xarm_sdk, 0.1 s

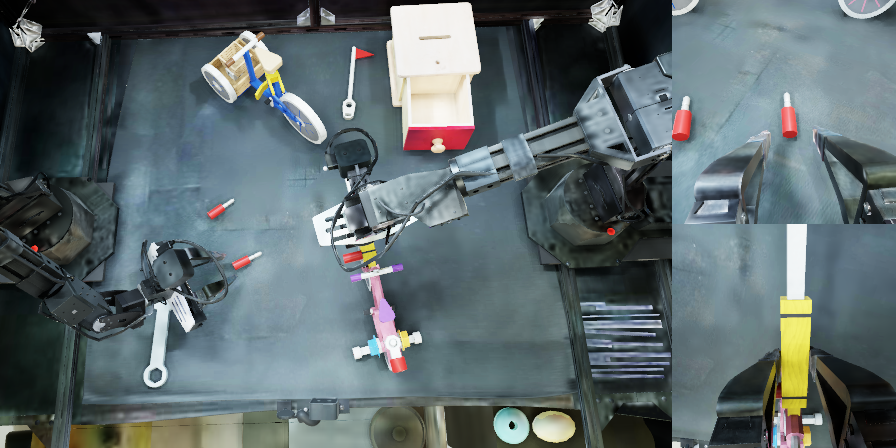R -47 -71 113, 19 4 -98, 22 -97 1, 21. L -81 165 30, 41 -76 -51, -88 -47 0, 35. Camera -290 -27 914, 30 0 -95, -3 -100 -1
right.set_servo_cartesian([-47.3, -71.5, 112.7, 179.5, -11.3, 12.9])
right.set_gripper_position(303)
left.set_servo_cartesian([-81.2, 165.3, 29.6, -179.5, -59.3, -62.4])
left.set_gripper_position(504)

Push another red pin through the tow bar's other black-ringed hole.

right.set_servo_cartesian([-47.3, -71.7, 112.8, 179.5, -11.3, 13.0])
right.set_gripper_position(0)
left.set_servo_cartesian([-76.7, 157.6, 24.0, -179.8, -59.2, -61.9])
left.set_gripper_position(522)
